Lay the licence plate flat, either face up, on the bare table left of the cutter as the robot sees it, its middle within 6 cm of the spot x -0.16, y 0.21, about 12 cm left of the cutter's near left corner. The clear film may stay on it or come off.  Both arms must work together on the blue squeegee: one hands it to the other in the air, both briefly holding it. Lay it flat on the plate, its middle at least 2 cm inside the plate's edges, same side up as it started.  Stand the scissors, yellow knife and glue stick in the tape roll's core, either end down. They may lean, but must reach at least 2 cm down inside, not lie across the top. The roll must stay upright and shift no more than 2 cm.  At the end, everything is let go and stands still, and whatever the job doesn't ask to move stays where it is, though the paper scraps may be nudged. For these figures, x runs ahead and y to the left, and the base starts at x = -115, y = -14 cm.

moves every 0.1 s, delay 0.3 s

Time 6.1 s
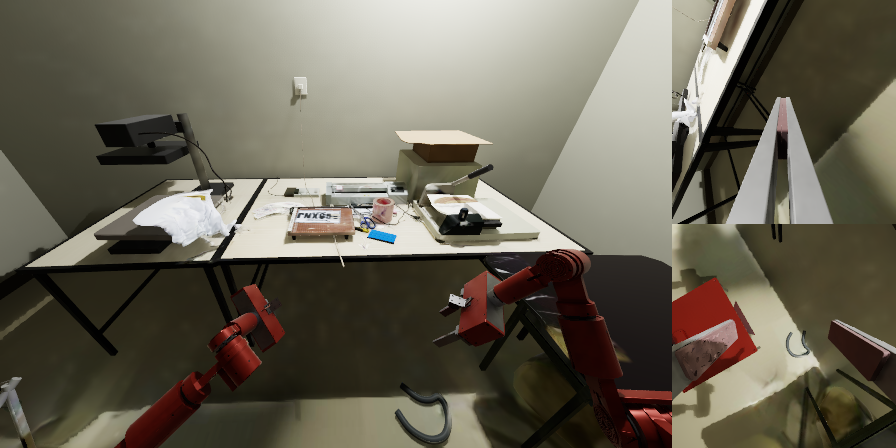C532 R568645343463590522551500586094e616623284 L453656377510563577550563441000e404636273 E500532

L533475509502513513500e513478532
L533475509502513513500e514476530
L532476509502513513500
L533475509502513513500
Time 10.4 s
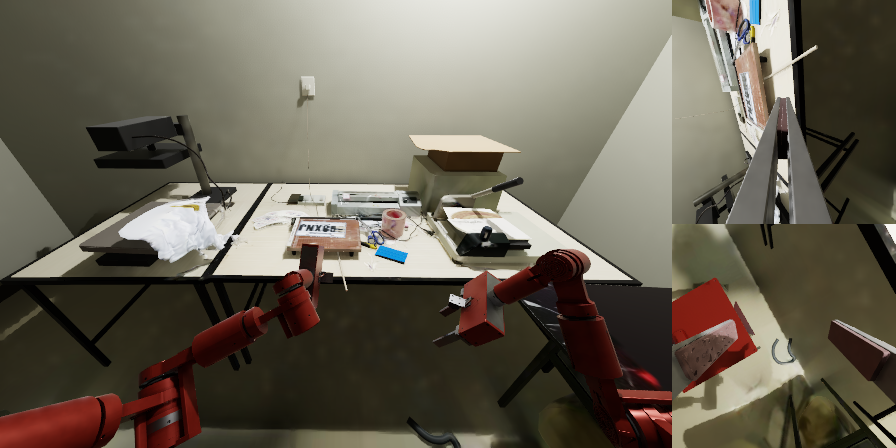C532 R572638347462590521549500587094e622616289 L490625387514564576489577437000e427606300 E500532

B517495504
B518495504
B518495503
B518495504
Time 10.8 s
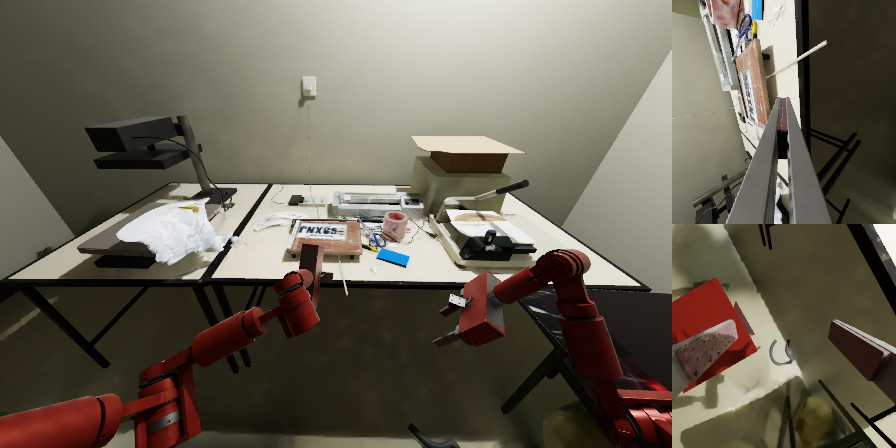C532 R569642345462590521549500587094e619620287 L487630385514564576489577437000e424611298 E500532

B518495504
B518494504
B518494504
B517494504
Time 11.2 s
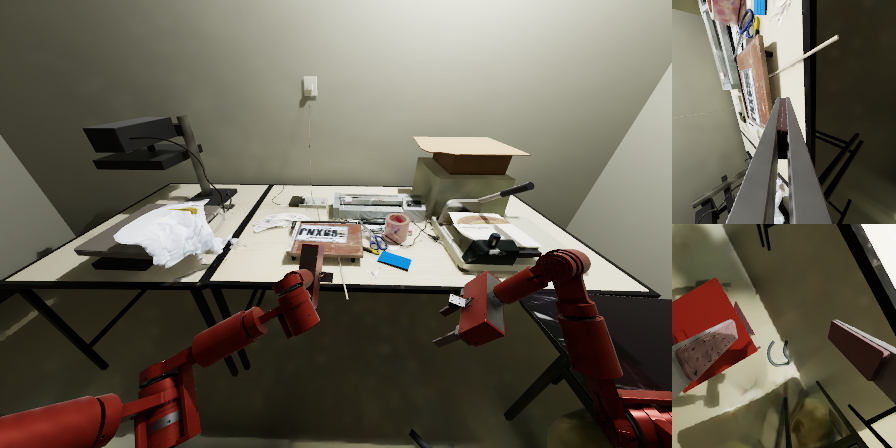C532 R570643345462590521549500587094e619621287 L488631385514564576489577437000e424611298 E500532

B517495504
B517495504
B518495504
B518495504
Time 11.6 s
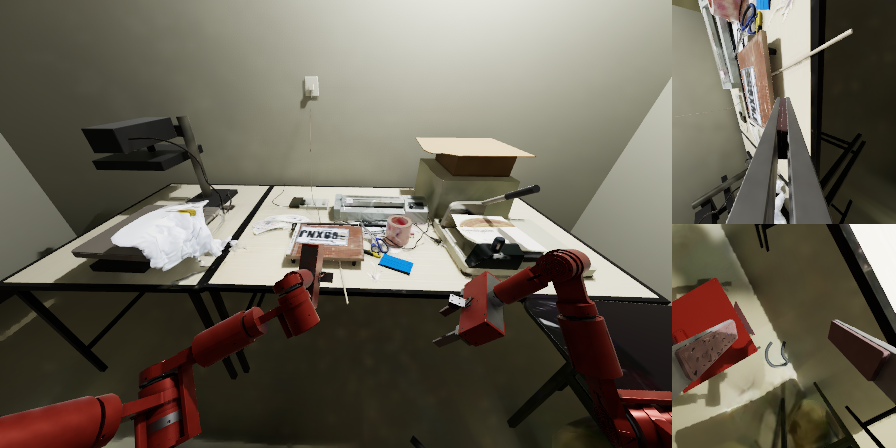C532 R570645346462590521549500587094e620622288 L488632385514564576489577437000e425613298 E500532

B518495504
B518495504
B517495504
B517495504
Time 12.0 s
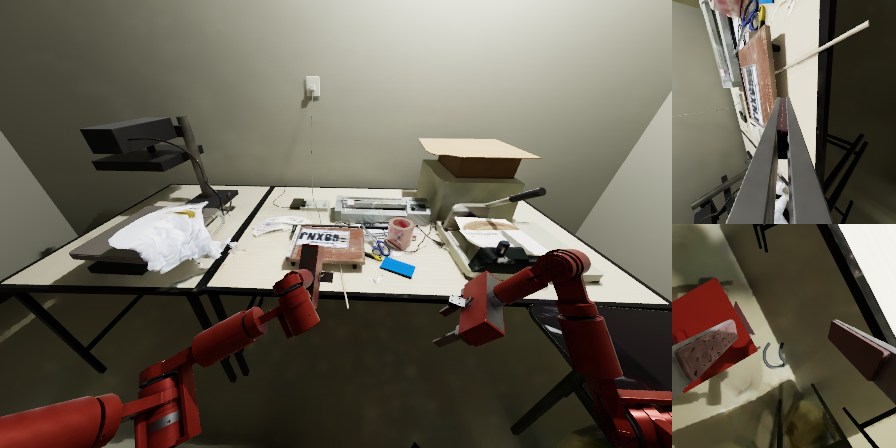C533 R569645345462590520548500588094e619623287 L486633384513564576490577437000e424614296 E500532

B517494503
B518494503
B518494504
B518495504
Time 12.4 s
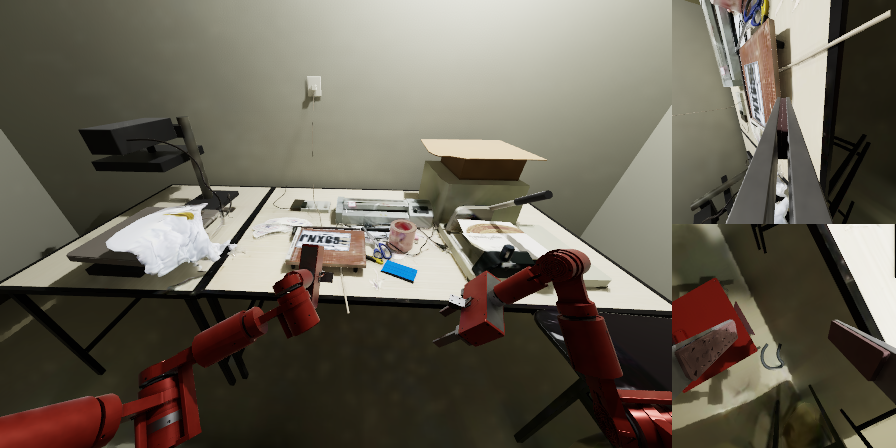C533 R565645342463590521550500587094e614623284 L483632383514564576489577437000e419613296 E500532

B518495504
B518495504
B518495504
B518495504
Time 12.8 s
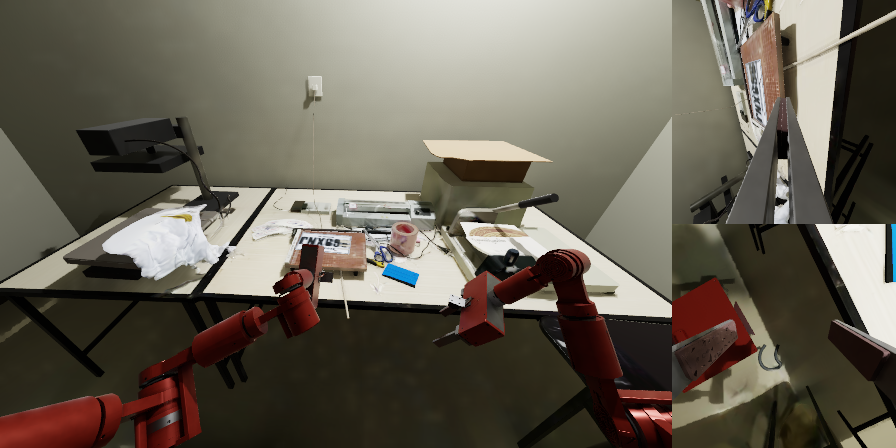C531 R572640346462590521549500587094e621618287 L490627386514564576489577437000e426608299 E500532

B517495504
B517495504
B517495504
B517495504
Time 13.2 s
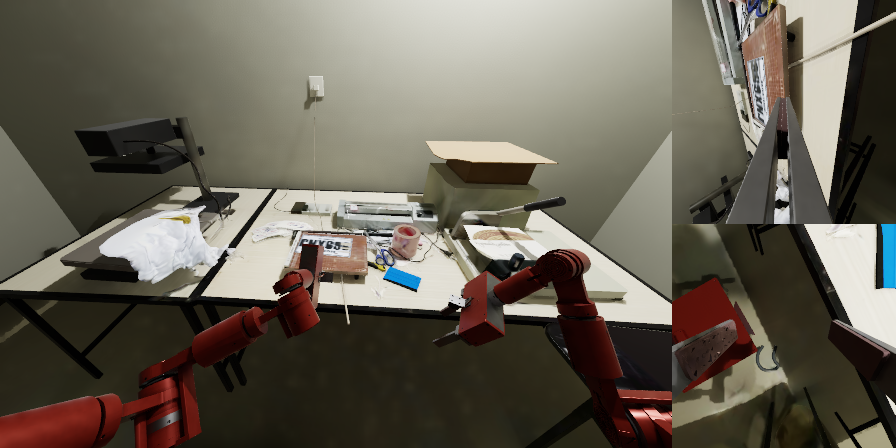C531 R567643344462590521549500587094e616621286 L484631384513564576489577437000e421611297 E500532

B518494504
B518494504
B518494504
B518495503
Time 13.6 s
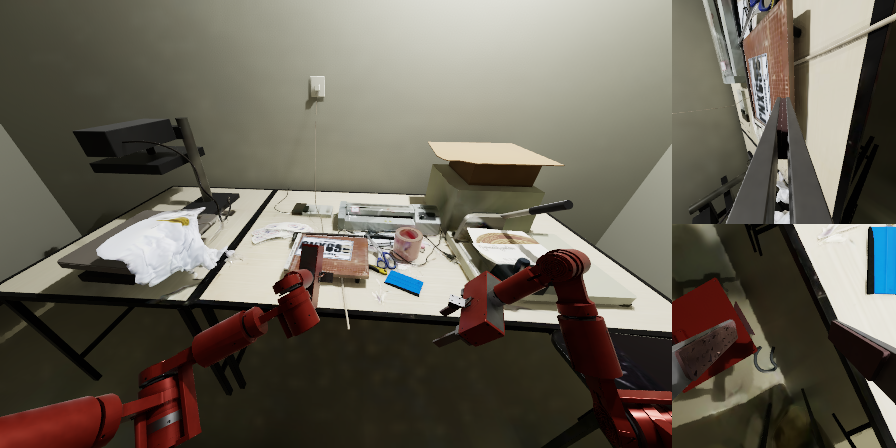C532 R570642346462590521549500587094e619620287 L488630386514564576489577437000e425611299 E500532

B518495504
B517495504
B517495504
B517495504
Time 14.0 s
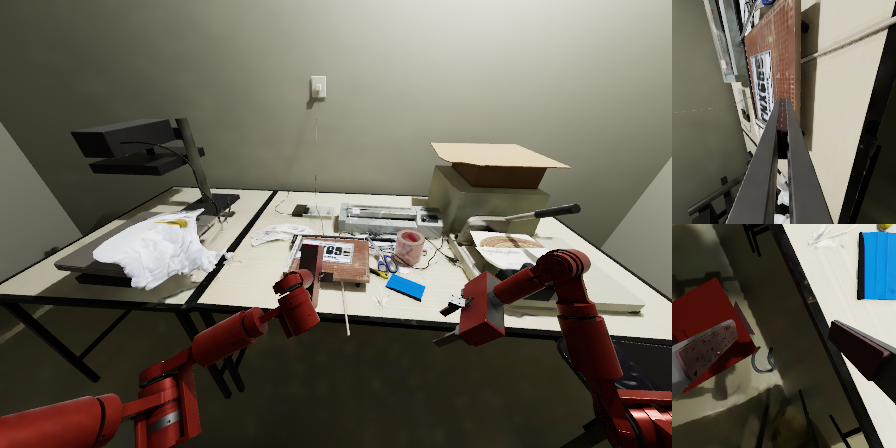C532 R570643346462590521548500587094e620621288 L487630385513564576489577437000e425611298 E500532

B518495504
B518495504
B518495504
B518494504
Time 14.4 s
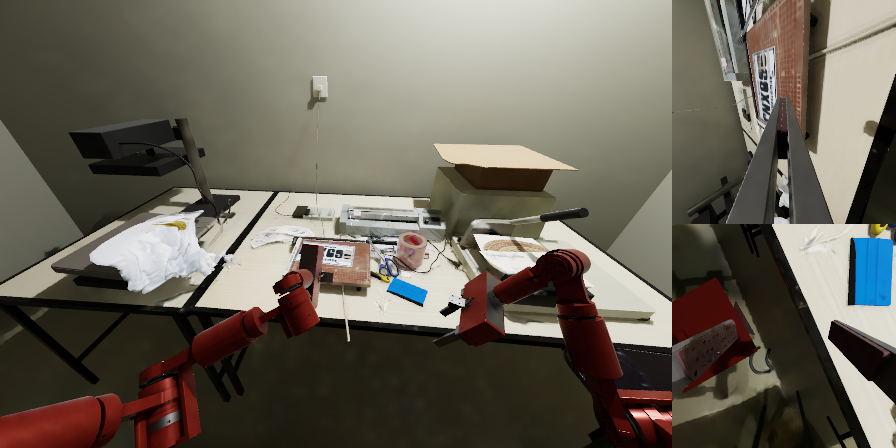C532 R570644344463590521549500587094e619622286 L488632385514564576489577437000e424613298 E500532

B517494504
B517494504
B517495504
B518495503
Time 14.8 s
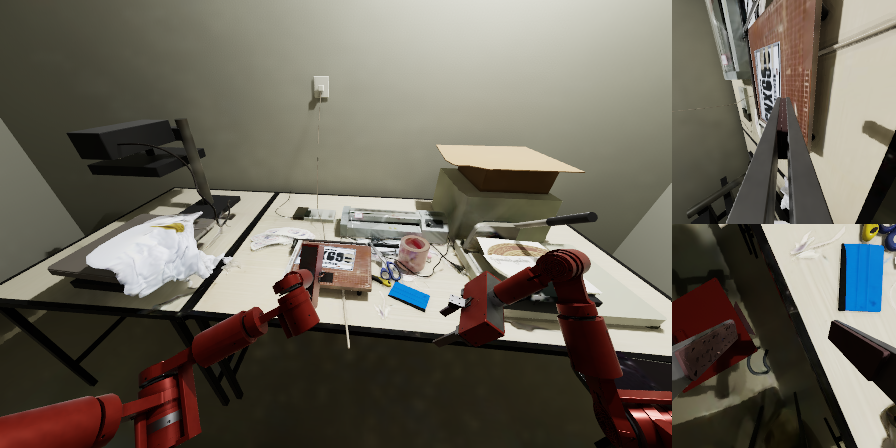C532 R571643346462590521549500587094e620620288 L489630386514564576489577437000e425611299 E500532

B518495503
B518495504
B518495504
B517495504
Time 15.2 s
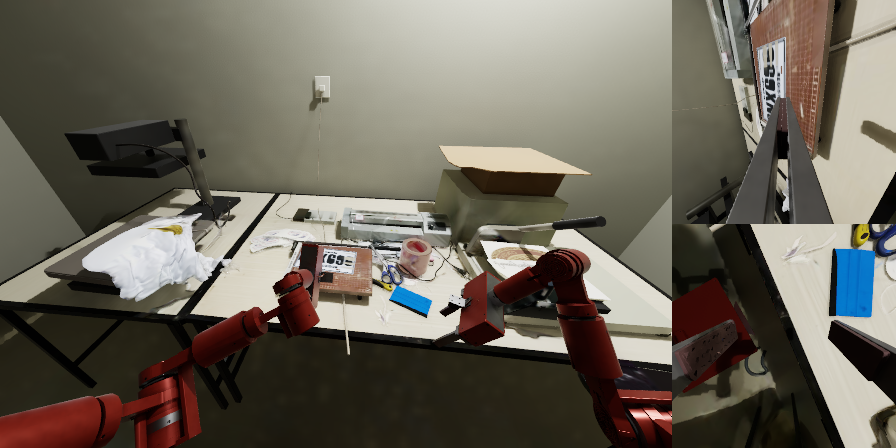C533 R571643344463590521550500587094e620621286 L489631385515564576488577437000e425612299 E500532

B517495504
B517494504
B518494504
B518494504
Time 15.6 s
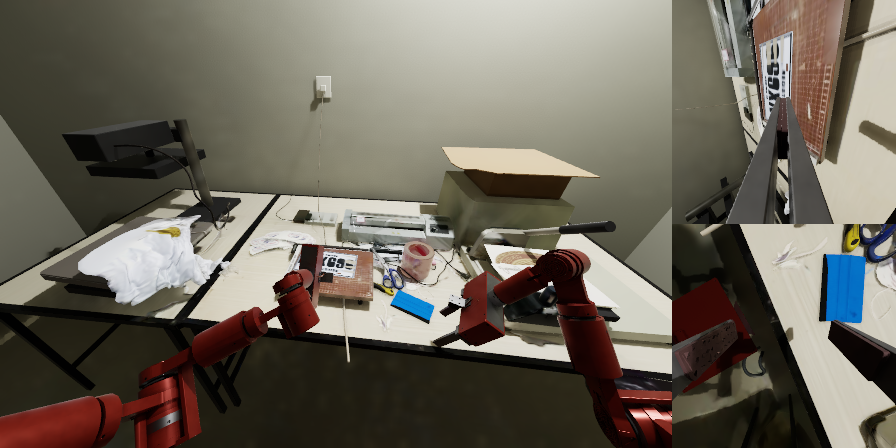C533 R573647344463590521550500587094e622624286 L492634385514564576489577437000e428615298 E500532

B518495504
B518495504
B517495504
B517495504
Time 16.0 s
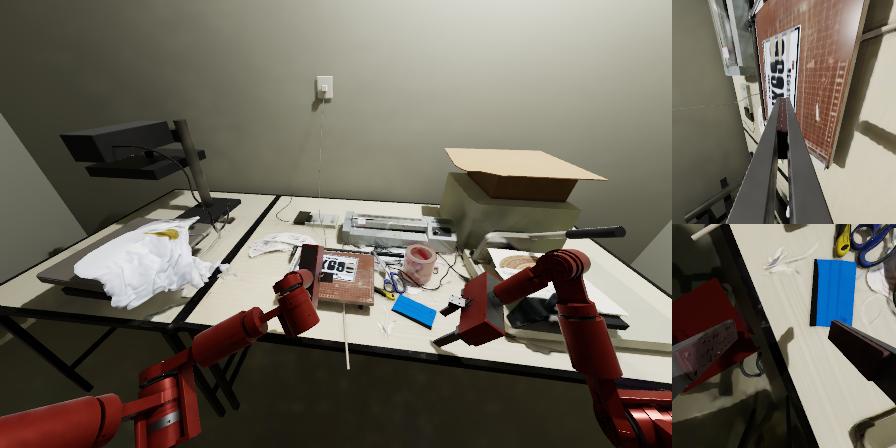C532 R568642347463590521550500587094e617620289 L487630388515564576488577437000e422610302 E500532

B517495504
B518495504
B518495504
B518494504
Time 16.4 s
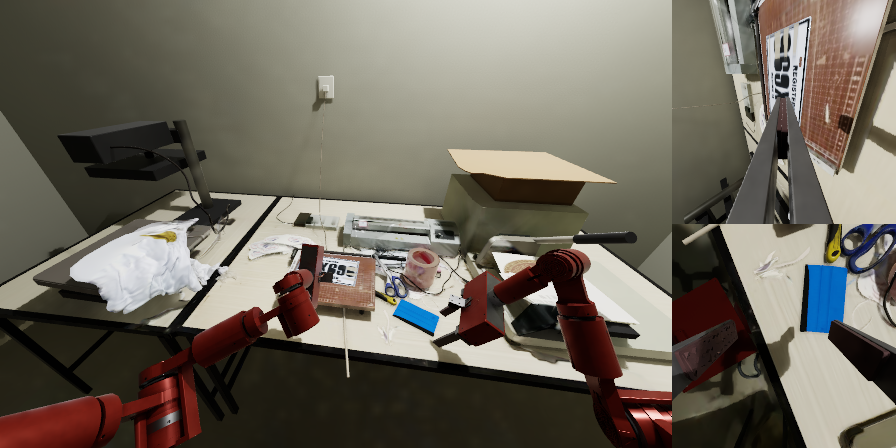C532 R573641347463590521550500587094e622619289 L491629387514564576489577437000e427609301 E500532

B518494504
B513496502
B508497501
hold
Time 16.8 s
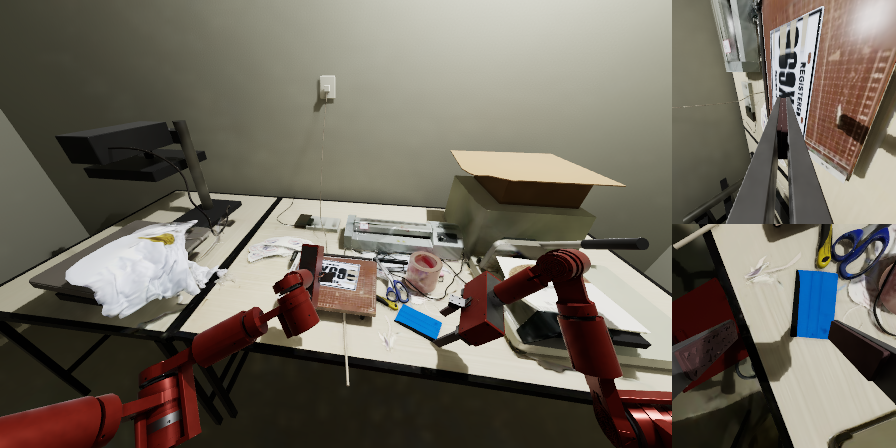C532 R571642347462590521548500588094e621619289 L489629386513564576490577437000e426610298 E500532

hold
hold
hold
L501502504e500499501
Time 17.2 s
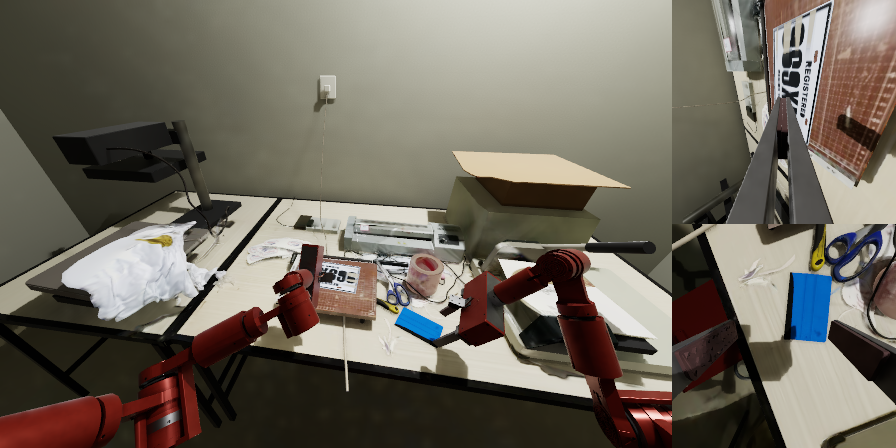C532 R570642344463590521550500586094e618620285 L488630385515564575488577437000e423610300 E500532

L503507514500502501500e501498501
L504513524500504501500e502496502
L505519531500504500500e503495503
L504524533500504500500e504494503
L502526531500505500500e504494503
L501524526500504499500e504495502
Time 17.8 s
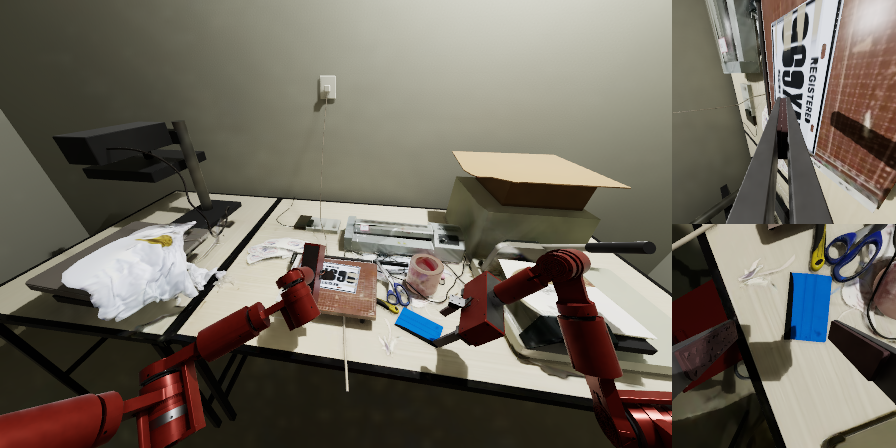C532 R570642344463590521550500586094e618620285 L489636395517564575485577438000e424609300 E500532

L501519519500503499500e503496502
L500511511e502497501
L500504504e500499500
hold
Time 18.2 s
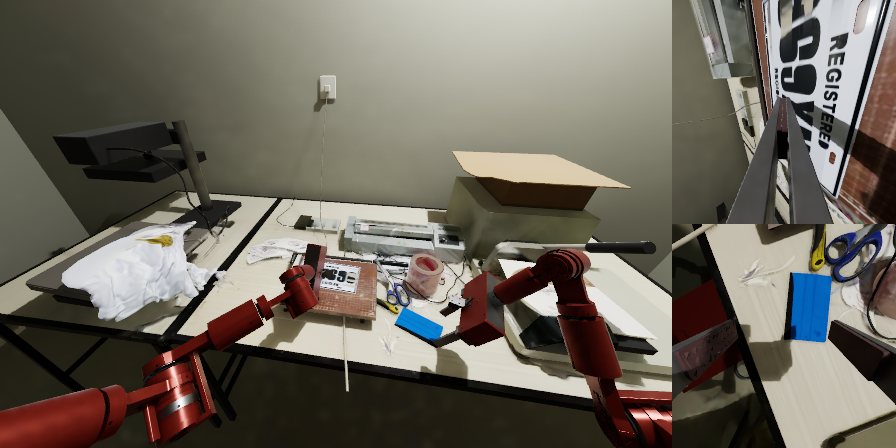C532 R570642344463590521550500586094e618620285 L490646406522564573481577438000e426607301 E500532

hold
hold
hold
L500501501
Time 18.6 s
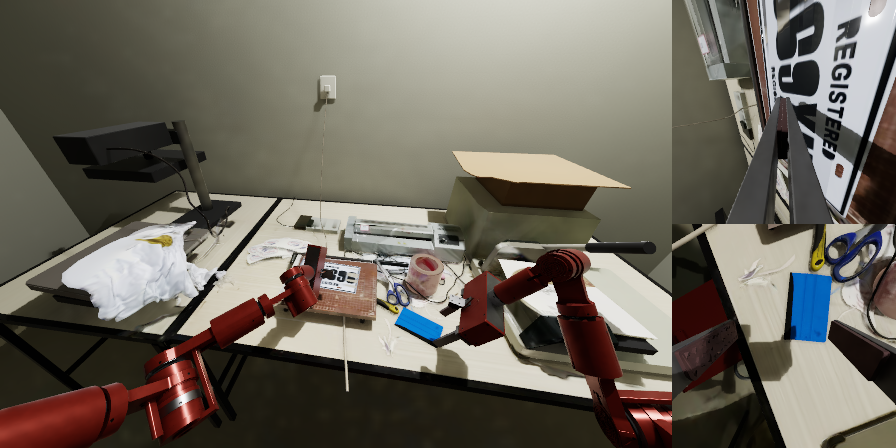C532 R570642344463590521550500586094e618620285 L490647407522564573481577439000e427606302 E500532

L501503501
L501503501
L501502501e492495506
L502503501500501499500e491494507
L500503501
L500503500
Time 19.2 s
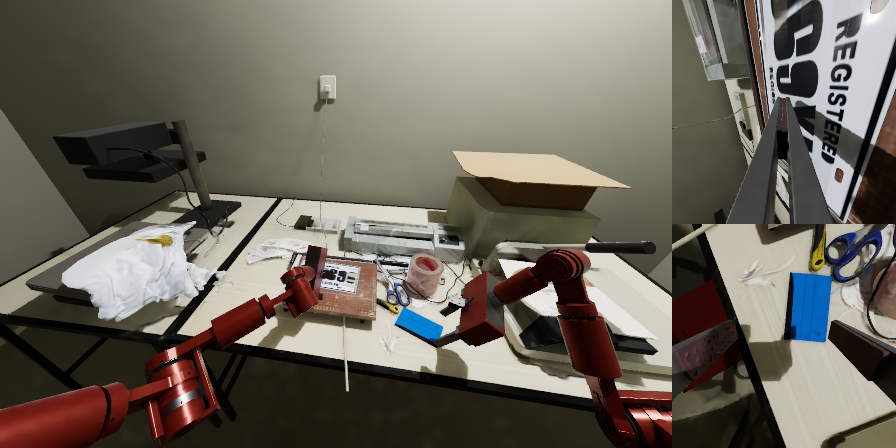C532 R570642344463590521550500586094e618620285 L492648407523564573481577439000e426605302 E500532

L500503500
L500503500
L500504500
L500505500
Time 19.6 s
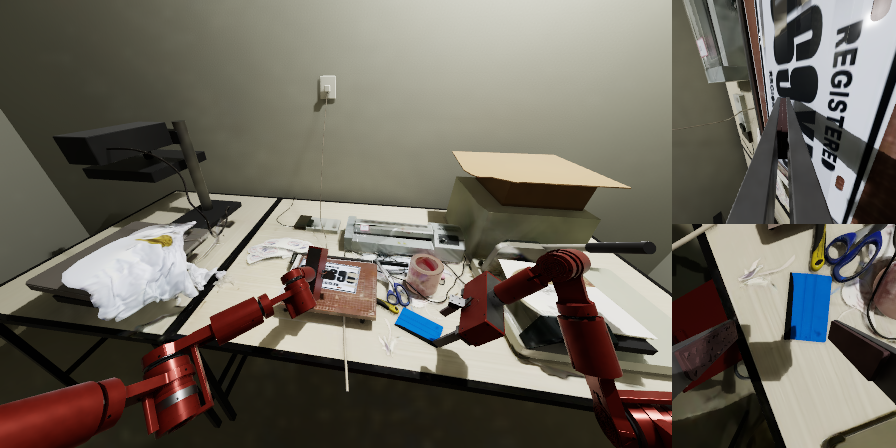C532 R570642344463590521550500586094e618620285 L491649407524564573481577439000e425604303 E500532

L500504500
L500504500
L500500500
L500500500
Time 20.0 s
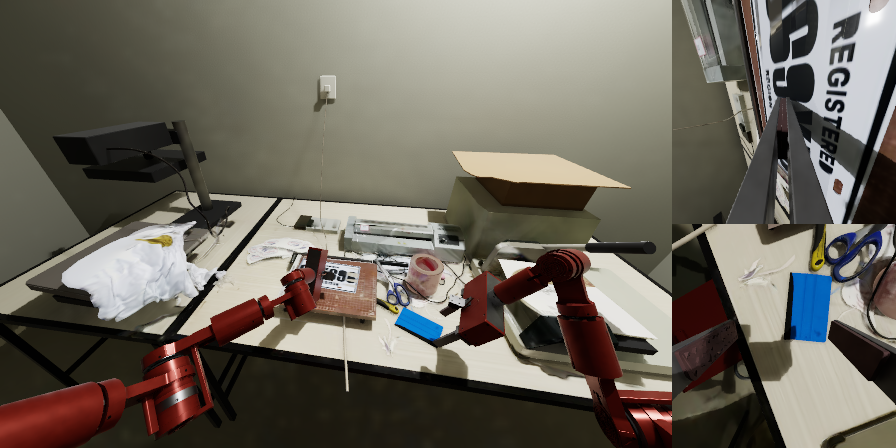C532 R570642344463590521550500586094e618620285 L491650408524563574481577440000e425604303 E500532

L500500500
hold
hold
hold
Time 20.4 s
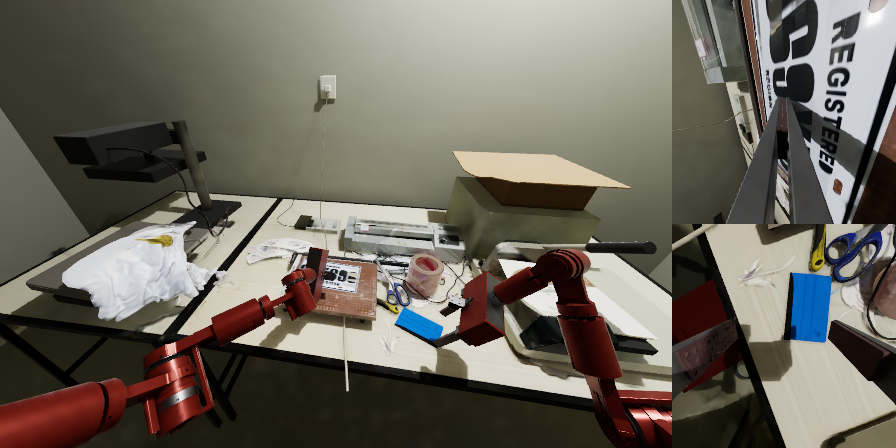C532 R570642344463590521550500586094e618620285 L492650408524564573481577439000e425605303 E500532

L499501496
L499501494
L498500490
L497500487
L497502490
L498501490
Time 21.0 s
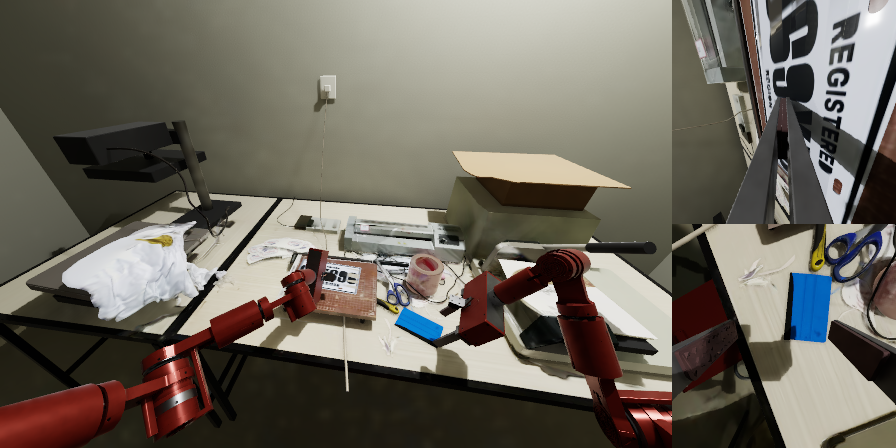C532 R570642344463590521550500586094e618620285 L491650405524564573481577439000e424606302 E500532

L498500487
L498500489
L498501490
L498501487
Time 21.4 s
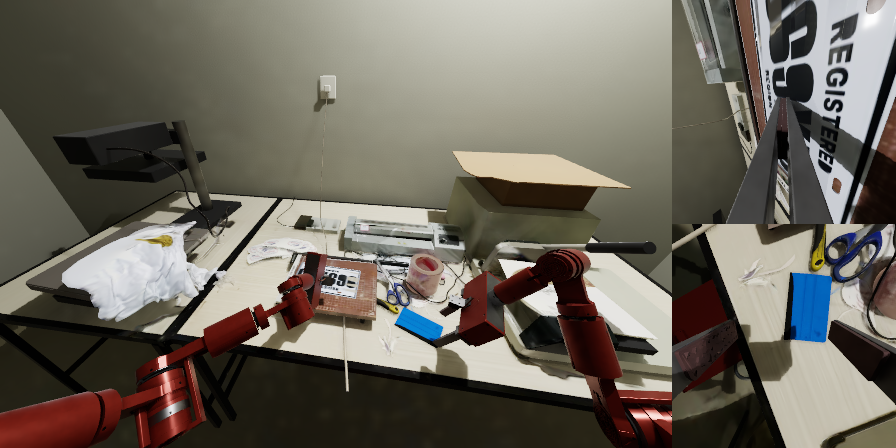C532 R570642344463590521550500586094e618620285 L491650400524564573481577439000e421610300 E500532

L498500490
L498500490
L498500487
L498500490
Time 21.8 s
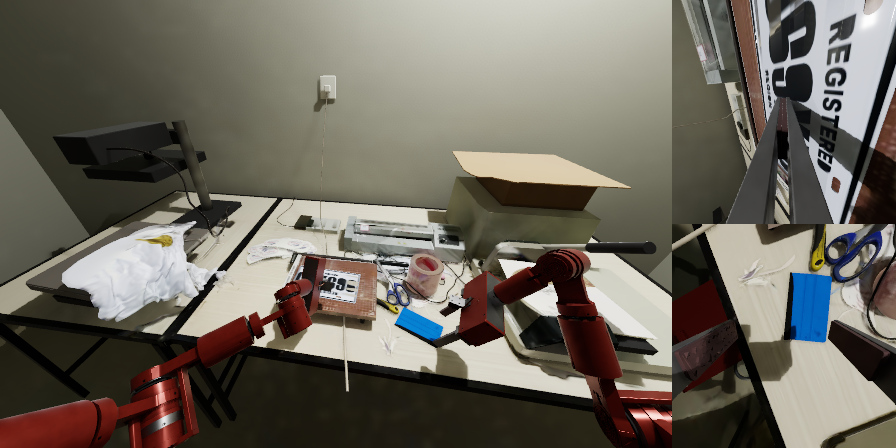C532 R570642344463590521550500586094e618620285 L490650396524564573481577439000e419613298 E500532

L498500490
L498501487e501510489
L498502489e503509489
L499500490
